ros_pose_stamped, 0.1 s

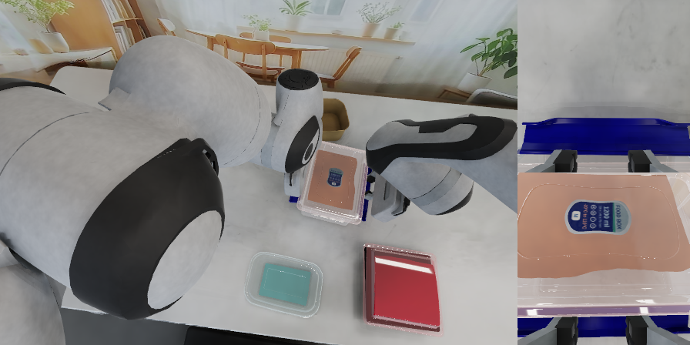R 535 -211 71, 5 38 -93, 99 -12 0, 33. L 553 -46 78, -3 -15 -99, 99 -11 -1, 35. Camera 137 2 768, 49 7 -87, 16 -99 1
right_pose: {position: {x: 0.5351, y: -0.2109, z: 0.0715}, orientation: {x: -0.736, y: -0.649, z: -0.144, w: 0.128}}
right_gripper: {position: 0.0330}
left_pose: {position: {x: 0.5527, y: -0.0458, z: 0.0782}, orientation: {x: 0.743, y: 0.664, z: -0.062, w: 0.046}}
left_gripper: {position: 0.0348}

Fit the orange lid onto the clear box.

right_pose: {position: {x: 0.5362, y: -0.2023, z: 0.0653}, orientation: {x: -0.731, y: -0.651, z: -0.152, w: 0.138}}
right_gripper: {position: 0.0347}
left_pose: {position: {x: 0.5544, y: -0.0537, z: 0.0692}, orientation: {x: 0.743, y: 0.663, z: -0.065, w: 0.059}}
left_gripper: {position: 0.0350}
